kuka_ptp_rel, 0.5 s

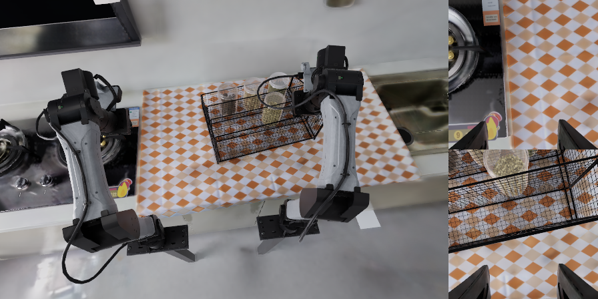R joints -13 79 98 -83 -5 -9, 282 -277 302, 45 -1 -89, -4 -100 -1, 50. L joints 11 78 97 -82 5 12, 284 269 303, 47 0 -88, -3 -100 -1, 50. Camera -152 -7 891, 48 -3 -88, -11 -99 -2

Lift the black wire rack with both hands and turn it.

R: PTP_REL {A1 3.60, A2 11.68, A3 7.62, A4 4.77, A5 14.50, A6 32.53}
R: GRIP(32.2)
L: PTP_REL {A1 -16.21, A2 9.82, A3 4.69, A4 9.31, A5 7.63, A6 14.20}
L: GRIP(31.7)
